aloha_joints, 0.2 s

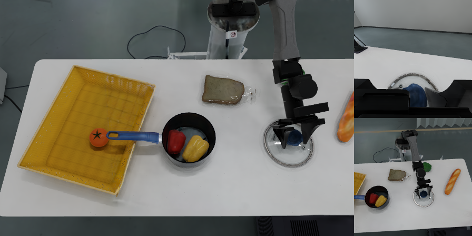R joints 8 142 105 13 0 0, 660 95 35, 91 13 -39, 15 -99 0, 73. Camera 904 -319 853, -40 3 -91, 6 100 0
[0.142, 2.473, 1.836, 0.233, -0.005, -0.004, 0.98]

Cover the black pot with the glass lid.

[0.143, 2.473, 1.829, 0.238, 0.002, -0.006, 1.00]
